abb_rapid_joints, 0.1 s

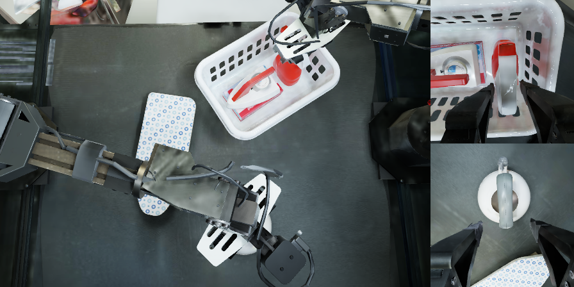R joints -18 30 -30 -6 76 28, 178 53 164, 18 20 -96, 72 -69 0, 56. L joints -28 -4 25 -5 62 31, -168 179 123, -12 -7 -99, -52 85 0, 31. Camera 146 5 773, -19 0 -98, 1 100 -1
T_ROB_R: MoveAbsJ [-17.5,29.9,-30.5,-6.4,75.8,28.2], vmax, fine, tool0;
T_ROB_R: g_MoveTo 56.4;
T_ROB_L: MoveAbsJ [-28.2,-4.1,24.9,-4.8,62.5,31.4], vmax, fine, tool0;
T_ROB_L: g_MoveTo 31.4;

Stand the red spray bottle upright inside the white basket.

T_ROB_R: MoveAbsJ [-17.1,30.2,-30.9,-6.7,75.7,28.7], vmax, fine, tool0;
T_ROB_R: g_MoveTo 57.6;
T_ROB_L: MoveAbsJ [-28.2,-3.9,25.6,-4.9,61.7,31.6], vmax, fine, tool0;
T_ROB_L: g_MoveTo 0.0;
